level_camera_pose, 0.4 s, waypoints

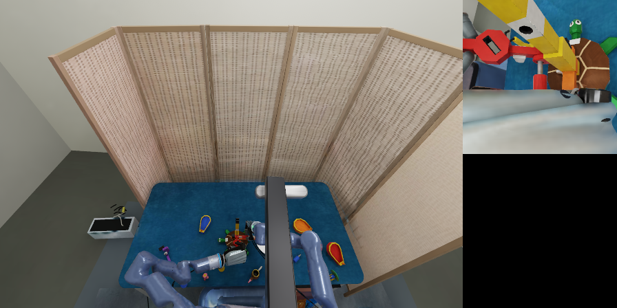R 90 1164 465, -50 73 -46, -6 50 86, 15, tips -32 88 127, -30 126 130, -28 83 92, -42 84 79, -72 97 93. L 32 1112 384, 6 70 71, 100 1 -9, 13, tips 15 86 121, 13 123 123, 15 85 84, 29 85 71, 58 99 87. Camera 1302, 0 72 70, 100 0 0
R523791366450573454494550586015t500500500i500500500m500500500r500500500l500500500 L508778346506570571600501491013t500500500i500500500m500500500r500500500l500500500

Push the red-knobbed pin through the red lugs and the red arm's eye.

R522791366450573454494550586000 L508778346506570571600501491000
